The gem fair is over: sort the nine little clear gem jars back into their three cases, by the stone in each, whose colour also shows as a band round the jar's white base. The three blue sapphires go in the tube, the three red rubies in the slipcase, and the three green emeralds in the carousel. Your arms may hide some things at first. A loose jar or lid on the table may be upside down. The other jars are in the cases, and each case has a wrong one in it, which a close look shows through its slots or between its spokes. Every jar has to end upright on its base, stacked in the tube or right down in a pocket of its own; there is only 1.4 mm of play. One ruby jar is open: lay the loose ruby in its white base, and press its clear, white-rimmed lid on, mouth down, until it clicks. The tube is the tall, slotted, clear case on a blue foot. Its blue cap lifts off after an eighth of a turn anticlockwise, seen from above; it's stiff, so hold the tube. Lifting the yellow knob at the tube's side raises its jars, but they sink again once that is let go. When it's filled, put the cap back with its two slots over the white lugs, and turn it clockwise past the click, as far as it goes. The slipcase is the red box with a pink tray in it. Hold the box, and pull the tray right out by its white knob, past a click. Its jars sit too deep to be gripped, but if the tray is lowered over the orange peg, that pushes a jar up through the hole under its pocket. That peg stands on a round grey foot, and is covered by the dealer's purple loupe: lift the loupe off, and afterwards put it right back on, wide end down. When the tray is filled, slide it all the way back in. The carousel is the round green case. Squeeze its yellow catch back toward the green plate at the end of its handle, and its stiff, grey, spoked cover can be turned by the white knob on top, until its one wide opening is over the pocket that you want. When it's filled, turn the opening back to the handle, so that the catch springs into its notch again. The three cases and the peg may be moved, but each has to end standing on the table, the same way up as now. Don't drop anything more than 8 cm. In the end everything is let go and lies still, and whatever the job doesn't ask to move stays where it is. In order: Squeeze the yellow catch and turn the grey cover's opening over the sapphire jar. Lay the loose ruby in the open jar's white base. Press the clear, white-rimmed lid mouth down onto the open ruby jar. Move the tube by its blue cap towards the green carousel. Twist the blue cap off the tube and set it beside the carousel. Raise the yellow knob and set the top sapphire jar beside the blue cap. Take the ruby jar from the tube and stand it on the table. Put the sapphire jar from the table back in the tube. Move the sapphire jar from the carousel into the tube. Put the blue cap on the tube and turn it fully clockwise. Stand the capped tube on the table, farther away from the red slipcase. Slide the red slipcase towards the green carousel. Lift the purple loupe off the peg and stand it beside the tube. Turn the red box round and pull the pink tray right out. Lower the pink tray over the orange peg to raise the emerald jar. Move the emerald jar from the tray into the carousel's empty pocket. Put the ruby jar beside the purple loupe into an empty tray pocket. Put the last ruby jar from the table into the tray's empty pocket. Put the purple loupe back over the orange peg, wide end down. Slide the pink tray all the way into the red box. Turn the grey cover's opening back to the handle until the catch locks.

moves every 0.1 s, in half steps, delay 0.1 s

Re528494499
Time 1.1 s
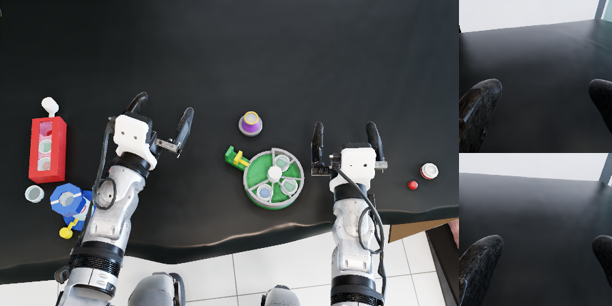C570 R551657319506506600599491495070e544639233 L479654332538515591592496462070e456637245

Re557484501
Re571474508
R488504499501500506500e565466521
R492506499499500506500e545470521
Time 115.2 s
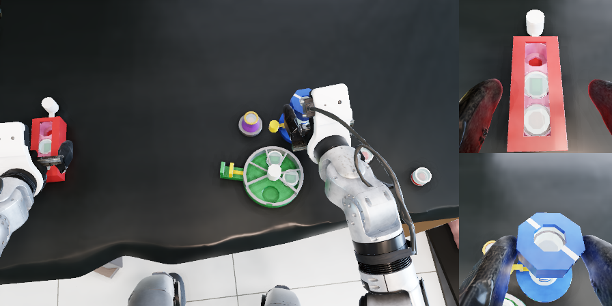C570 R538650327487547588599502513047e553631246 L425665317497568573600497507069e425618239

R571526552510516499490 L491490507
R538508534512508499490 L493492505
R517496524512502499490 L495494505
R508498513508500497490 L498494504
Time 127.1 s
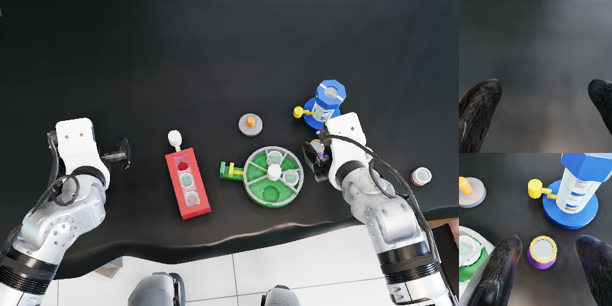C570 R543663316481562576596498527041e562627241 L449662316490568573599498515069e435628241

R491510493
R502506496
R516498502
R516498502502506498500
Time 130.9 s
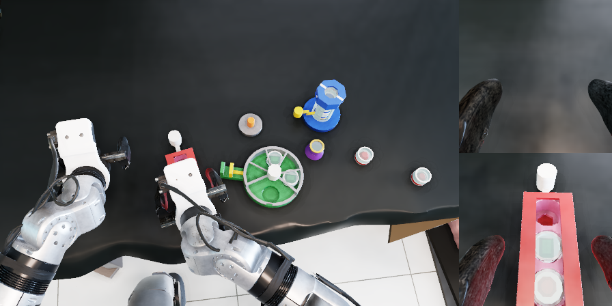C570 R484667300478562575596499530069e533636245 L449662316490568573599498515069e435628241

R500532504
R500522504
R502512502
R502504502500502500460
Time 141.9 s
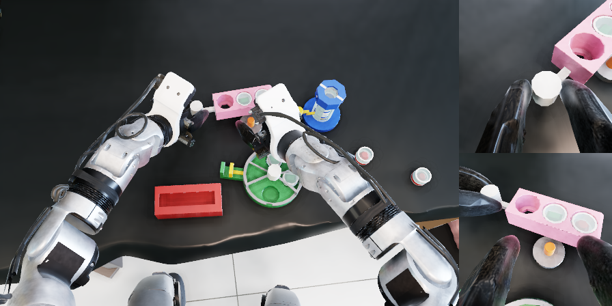C570 R514656324457555572586500552045e557619257 L491667334547565560581495442022e452622266

R505496505 L517480510506506501490
R500496504 L517482510506506501490
R500498502 L515486506506504501490
L510492503
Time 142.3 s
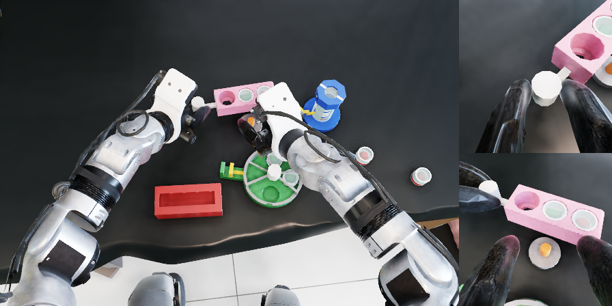C570 R515655325457554572586499551045e557619257 L492665335547564560580497440022e453622266

L508494501
L504496502
L504496502
hold
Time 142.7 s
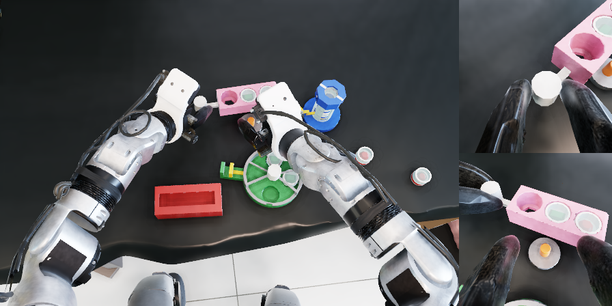C570 R515655325457554572586499551045e557619257 L493665336548564560580497440022e453622266

hold
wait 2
L501500494
L501502488
L500504482
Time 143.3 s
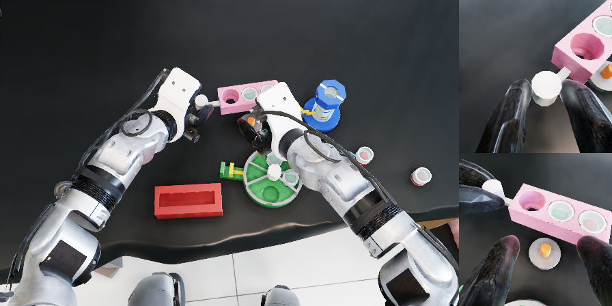C570 R514655325457554572586499551045e557619257 L494664335549562561579498439022e453622266

L496510480
L498508480
L500506482
L498506482
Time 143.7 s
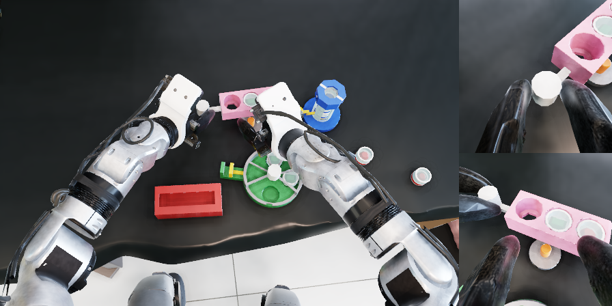C570 R514655325457554572586499551045e557619257 L494664333548563561579499439022e451624264

L498508482
L498508480
L498508480
L498508480
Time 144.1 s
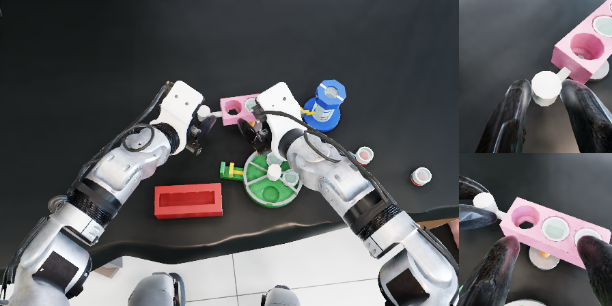C570 R514655325457554572586499551045e557619257 L494664330548563561579499439022e450625262

L498508482
L497506488
L495506493
L493510495
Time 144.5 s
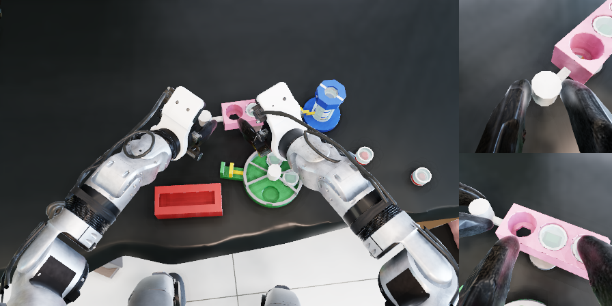C570 R514655325457554572586499551045e557619257 L495664328548563561579499439022e449625261

L493514495
L493518495
L493520495
L495520495
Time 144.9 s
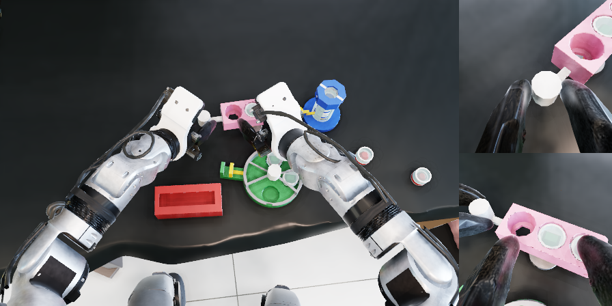C570 R514655325457554572586499551045e557619257 L494665328548563561580499439022e449626261

L495520495
L495522495
L495526495
L495522495
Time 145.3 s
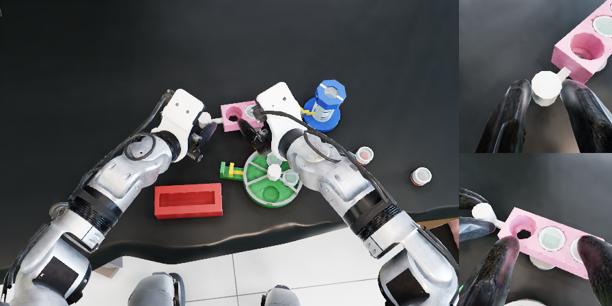C570 R514655325457554572586499551045e557619257 L495667328548562561580498439022e450626261

L493522495
L491528493
L491526493494500503490
L489526491493500505490
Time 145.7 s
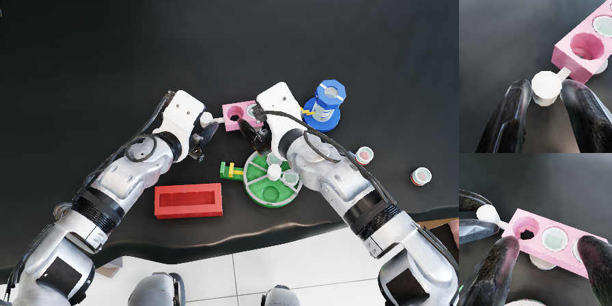C570 R514655325457554572586499551045e557619257 L496668329550560562579497439022e451626261

L489524489493500505490
L500500500500500500490
hold
hold
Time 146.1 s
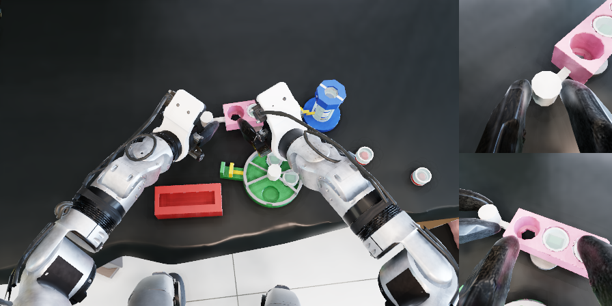C570 R514655325457554572586499551045e557619257 L496668329550560562579498439022e451626261

hold
L498498498
L498490498
L498486498
L496484500
L493490509
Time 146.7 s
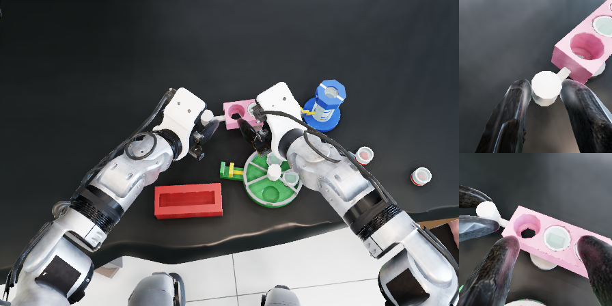C570 R514655325457554572586499551045e557619257 L496665329550560562578499438022e450626262

L490496517
L486500522
L492502515
L493502513
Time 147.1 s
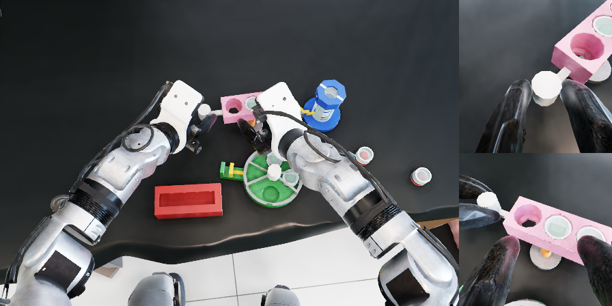C570 R514655325457554572586499551045e557619257 L494665332550561562579498439022e451624263

L493500513
L490500517
L490500517
L492500515
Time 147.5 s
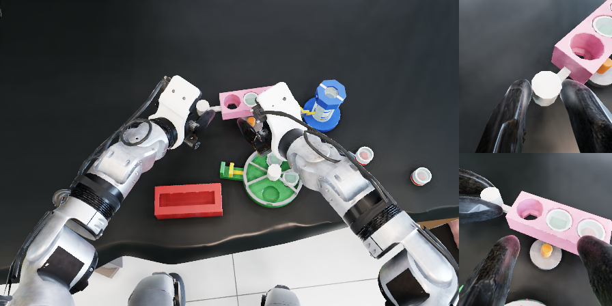C570 R514655325457554572586499551045e557619257 L494665334550561562579498439022e452624265

L493500509
L496500504
hold
hold
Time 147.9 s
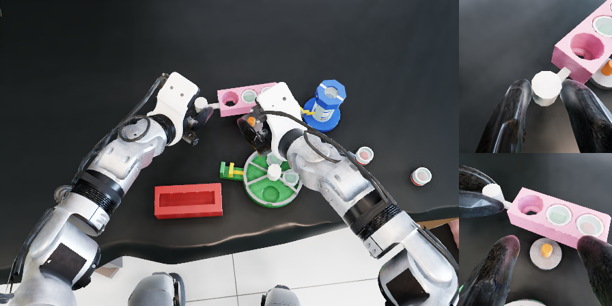C570 R514655325457554572586499551045e557619257 L493665335550561562579497439022e453623266

hold
hold
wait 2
L499500494
L501500488
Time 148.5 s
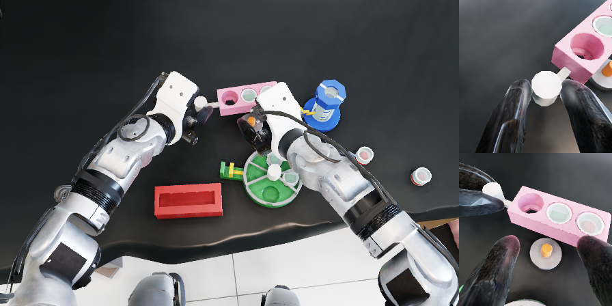C570 R514655325457554572586499551045e557619257 L493665336550560562579497439022e452623265

L502502482
L500508480
L500506480
L500504486
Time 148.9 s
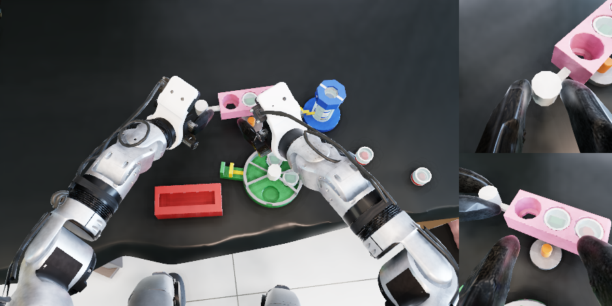C570 R514655325457554572586499551045e557619257 L493665333550560562579499438022e451624264

L502506484
L502508482
L501508478
L502506480
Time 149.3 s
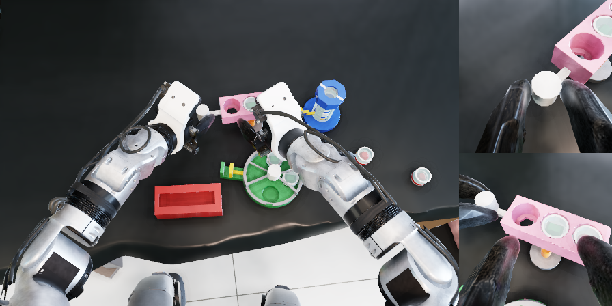C570 R514655325457554572586499551045e557619257 L494665331550560562579499438022e450625262

L501506478
L500506484
L499506488
L499508492
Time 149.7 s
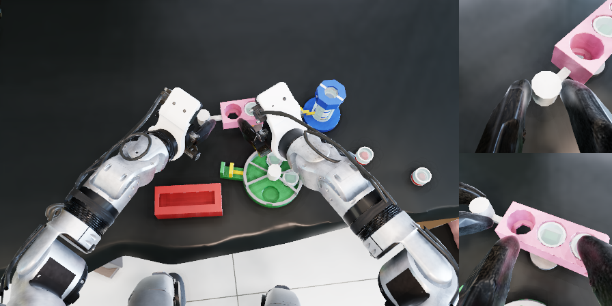C570 R514655325457554572586499551045e557619257 L494664329550560563579499438022e449626261

L497512494
L497516494
L497518494
L499518494
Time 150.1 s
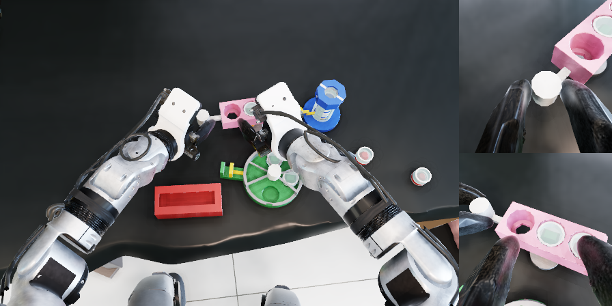C570 R514655325457554572586499551045e557619257 L494665329550560563579498439022e449626261

L499518492
L499518492
L499520492
L499526492
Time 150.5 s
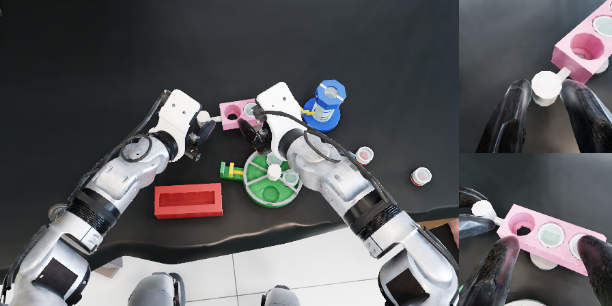C570 R514655325457554572586499551045e557619257 L494667329550560563579498439022e450626261

L497522492
L497522492
L497526492
L497526490
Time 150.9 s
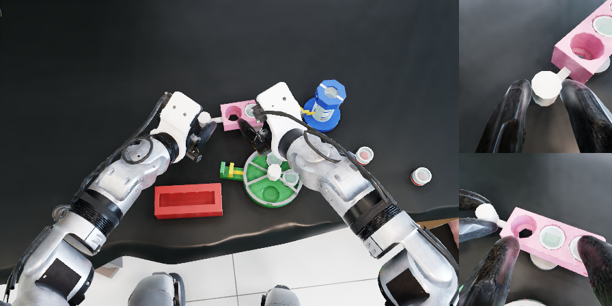C570 R514655325457554572586499551045e557619257 L495668330551558564579497439022e450627261

L495524489495500505490
L492524487493500505490
L500500500500500500490
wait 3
L500498498
L500492498
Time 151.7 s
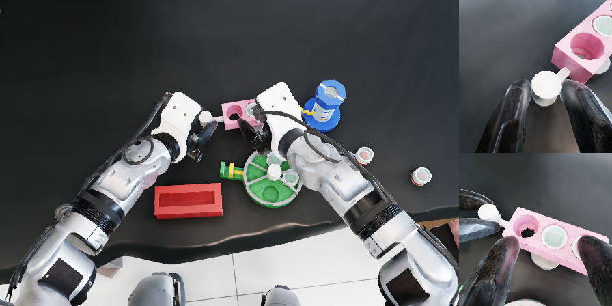C570 R514655325457554572586499551045e557619257 L495668330552557564579497439022e451627261

L500486498
L500484498
L497490506
L495496513
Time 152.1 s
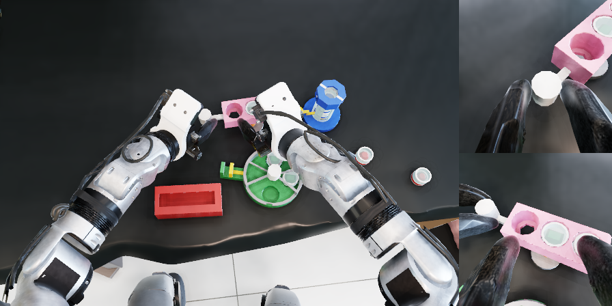C570 R514655325457554572586499551045e557619257 L495665330551557564579499438022e450626261

L492502517
L497500510
L497500510
L495500513
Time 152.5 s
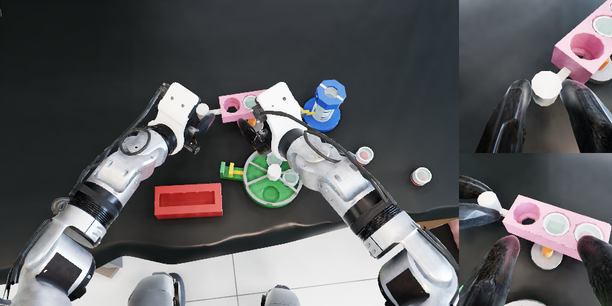C570 R514655325457554572586499551045e557619257 L494666333551558564579498439022e451625263

L494500517
L494500515
L495502509
L498502504
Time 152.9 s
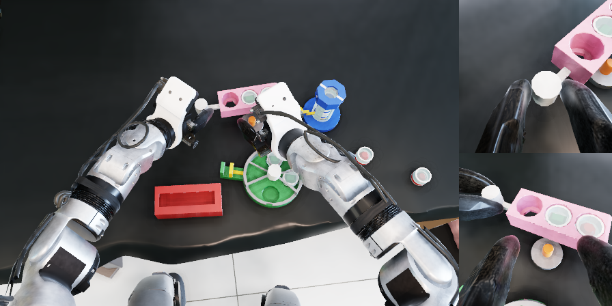C570 R514655325457554572586499551045e557619257 L493665335551558564579498439022e452624264

hold
hold
hold
hold
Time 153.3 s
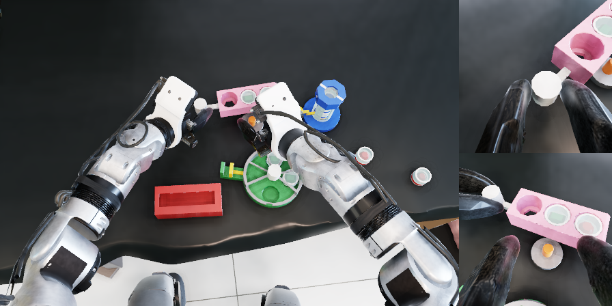C570 R514655325457554572586499551045e557619257 L493666335551558564579497439022e452624264

L504498496
L503500488
L504500483
L500506480
L502506480
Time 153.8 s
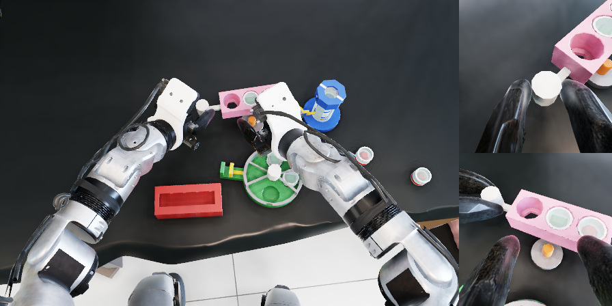C570 R514655325457554572586499551045e557619257 L494665333552557564579498438022e451625263

L502506480
L504506479
L502506480
L503508477
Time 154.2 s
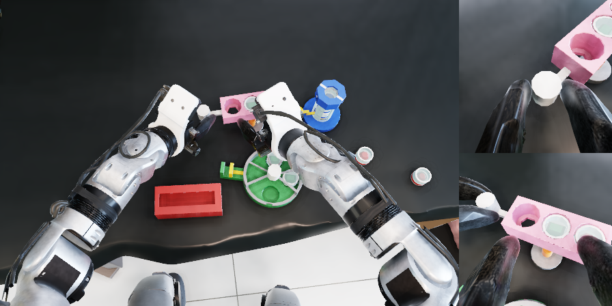C570 R514655325457554572586499551045e557619257 L495665331551557564579499438022e450626261

L501508478
L502508484
L499506490
L499510492
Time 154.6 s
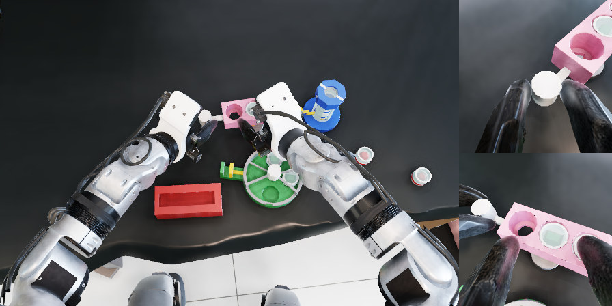C570 R514655325457554572586499551045e557619257 L495665329551557564579499438022e449627260

L499514492
L499518494
L497520494
L497520494
L499516494
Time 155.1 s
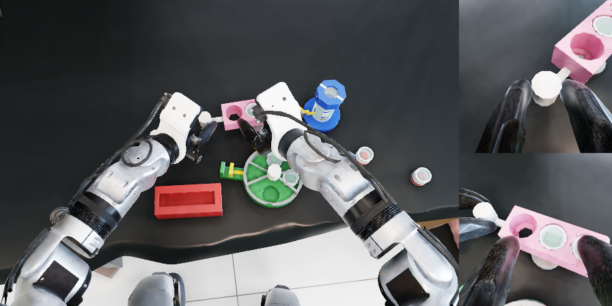C570 R514655325457554572586499551045e557619257 L495667329551557564579498439022e450627260

L499520494
L497522494
L497520494
L497520494
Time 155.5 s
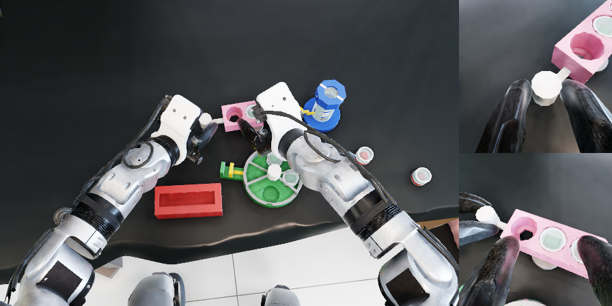C570 R514655325457554572586499551045e557619257 L495668329552556565579497439022e451627260

L497524492
L497524492
L500500500500500500490
L500500500
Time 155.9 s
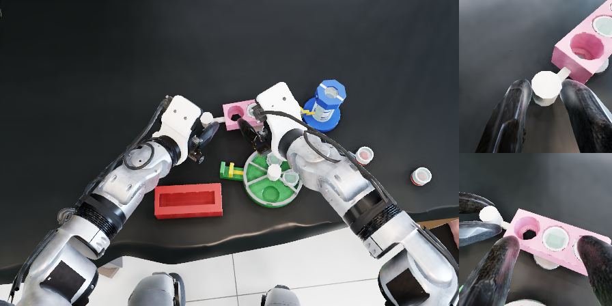C570 R514655325457554572586499551045e557619257 L496668330553554565579497439022e451628260

hold
hold
hold
L500496498496500502490
L500490498493500505490
